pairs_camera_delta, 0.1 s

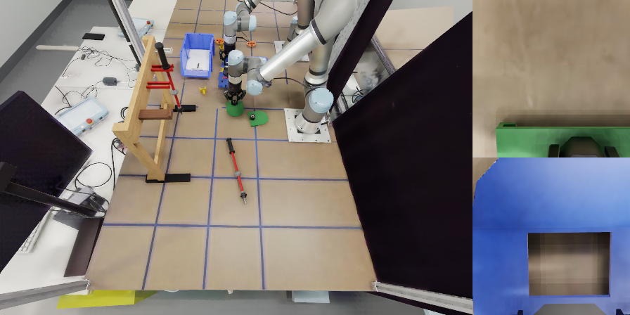R -47 -672 1353, -4 47 88, 99 13 -3, 67. L -11 -353 1192, -3 47 88, 100 -6 6, 30. Camera 914, 3 -47 -88

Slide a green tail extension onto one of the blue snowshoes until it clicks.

R: position x=+0 y=+0 z=+0 rotation rx=+0.1 ry=+0.1 rz=+0.0 grip=-40 | L: position x=+0 y=-6 z=-12 rotation rx=+0.0 ry=-0.1 rz=+0.1 grip=-30
